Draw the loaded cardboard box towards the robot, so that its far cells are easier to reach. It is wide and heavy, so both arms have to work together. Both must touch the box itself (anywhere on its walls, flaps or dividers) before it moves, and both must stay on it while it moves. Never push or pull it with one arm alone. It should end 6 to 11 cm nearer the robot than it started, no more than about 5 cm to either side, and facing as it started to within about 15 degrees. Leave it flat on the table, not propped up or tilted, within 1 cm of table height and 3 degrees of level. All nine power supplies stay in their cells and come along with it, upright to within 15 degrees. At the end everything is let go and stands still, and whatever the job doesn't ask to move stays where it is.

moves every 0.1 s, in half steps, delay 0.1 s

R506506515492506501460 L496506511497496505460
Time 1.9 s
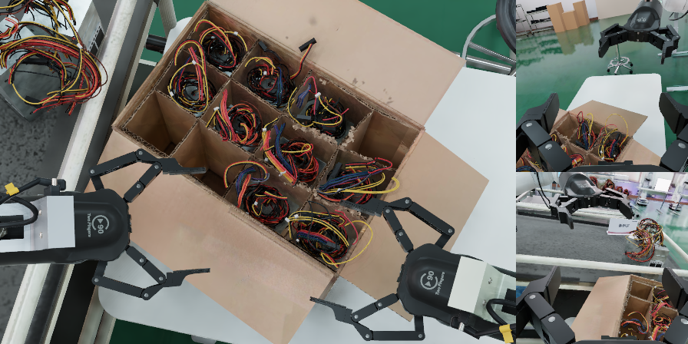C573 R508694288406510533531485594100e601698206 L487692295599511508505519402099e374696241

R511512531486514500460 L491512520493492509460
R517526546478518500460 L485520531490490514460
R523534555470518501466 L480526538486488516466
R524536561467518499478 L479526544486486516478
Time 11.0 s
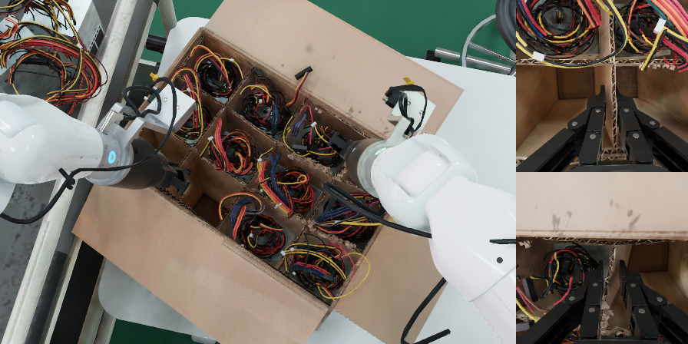C573 R531767337497592539581525447016e566667257 L468770332528594520579490440007e404667273

R502502471 L499500468
R500504472 L499502466
R500504472 L499502468
R500504472496500501490 L499502468
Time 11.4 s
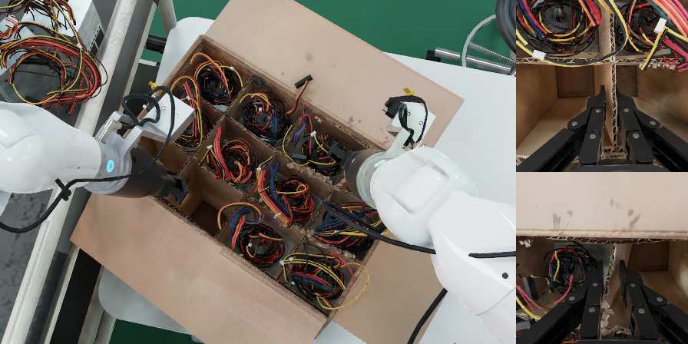C573 R530767333497592539581525446016e568668256 L468770329527594520579489440007e401666272

R499504470 L499502466
R501504469 L499502466494500501494
R502504475 L500502474
R500504478494500499490 L500502474
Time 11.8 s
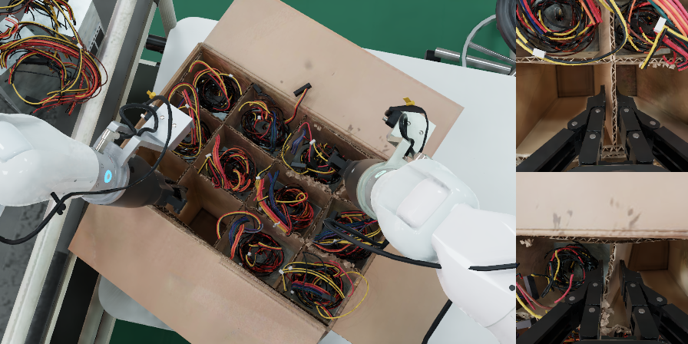C573 R530767331497592538581525447016e570669255 L467770326527594519579489440007e400666272

R500504474 L500502472
R500504474e504512497 L500502472
R502504473e507514495 L500502472
R502504473 L499502470496502503494
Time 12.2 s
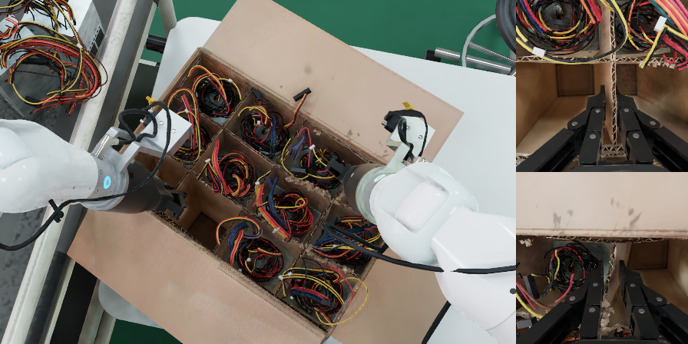C573 R529767328497593537581524446015e570669255 L467770324527594519580489440007e399666271

R502504477 L500502476
R501504484 L501502480
R502504488 L501502484
R502504488 L501502484
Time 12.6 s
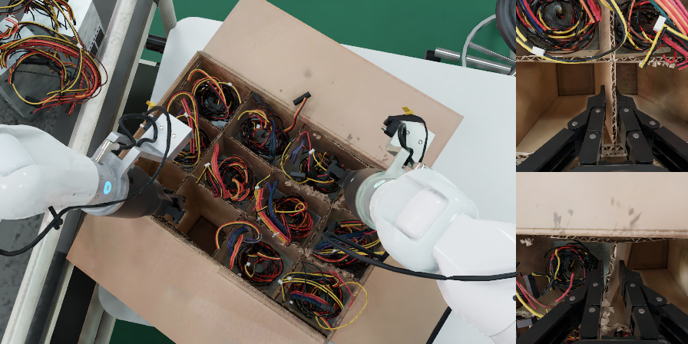C573 R529767327497593537581524446015e571670255 L467770322526595519579490440007e398666271

R502504488 L501502484
R502504488 L501502484
R502504488 L501502484
R502504488 L501502484
R502504488 L501502484
R503502493498500500521 L501502492498500500530
R502500500500500500521 L500500500500500500530
R502472500500502500517 L500470502500500500523
R500440500500500500505 L500442498498500500506
R496404501 L503408495
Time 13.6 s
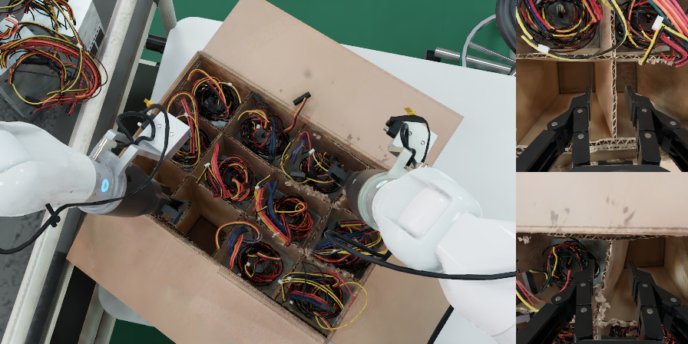C573 R530764326497593536581524447034e571668255 L466767322526595518580490441035e398663271

R497390496 L505392493
R498398498498502500500 L505398495
R497414496 L505412493498502500500
R497452496e495450495 L503452493
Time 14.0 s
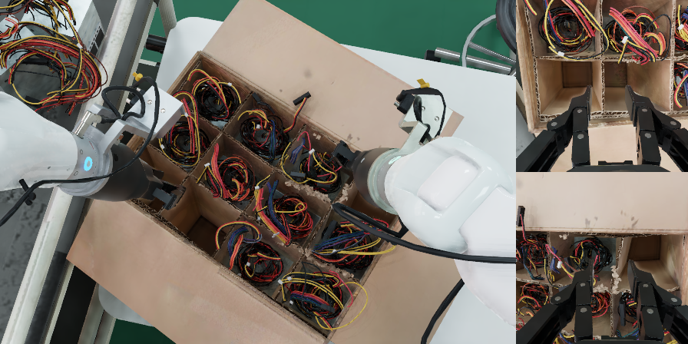C573 R530744326497593536581523446035e569656255 L466747322526595518580489441035e399653271

R498484498e501472494 L505484495
L503502491
L503502493
L503502493
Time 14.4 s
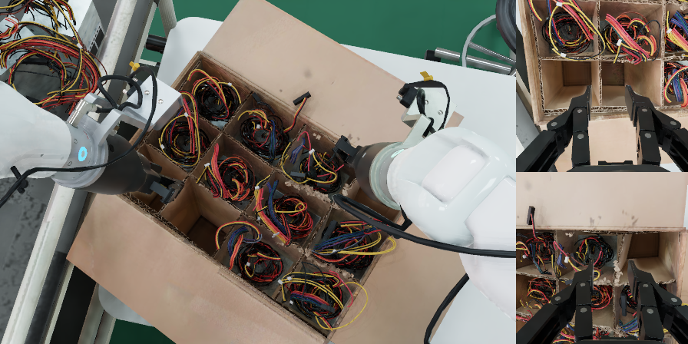C573 R529741325497594535581523446035e569650255 L466743322527595517580489441035e401650271

L501502494
L501502494
L501502494
L501502494
L501502494
L501502496
hold
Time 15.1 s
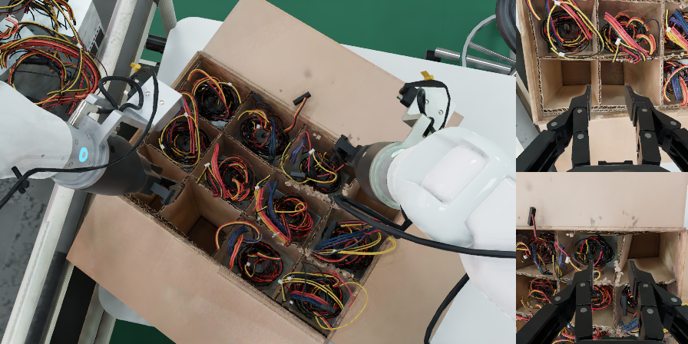C573 R529740325497593535581523446035e569650255 L466743321526595517579489440035e401650271

hold
hold
hold
hold
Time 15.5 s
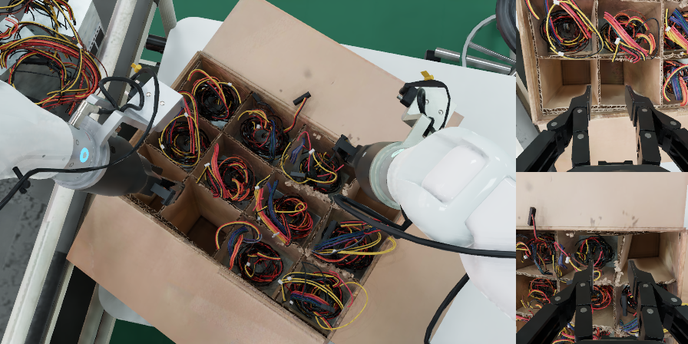C573 R529740325497593535581523446035e569650255 L466743321526595517579489440035e401650271

hold
hold
hold
hold
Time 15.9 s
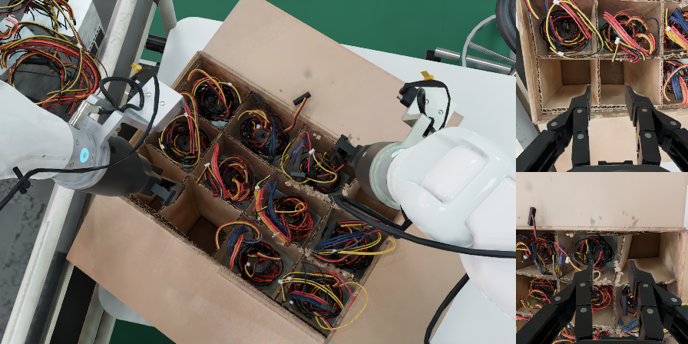C573 R529740325497593535581523446035e569650255 L466743321526595517579489440035e401650271

hold
hold
hold
hold
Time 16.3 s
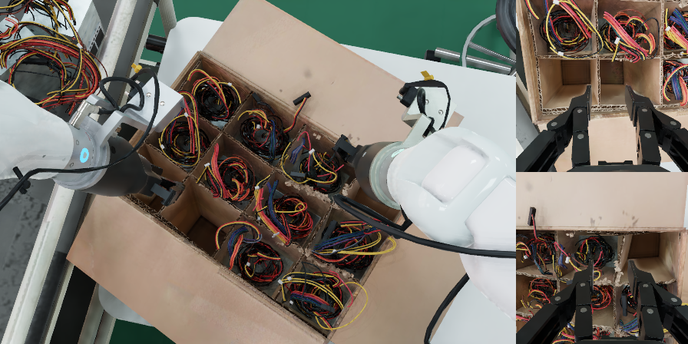C573 R529740325497593535581523446035e569650255 L466743321526595517579489440035e401650271

done
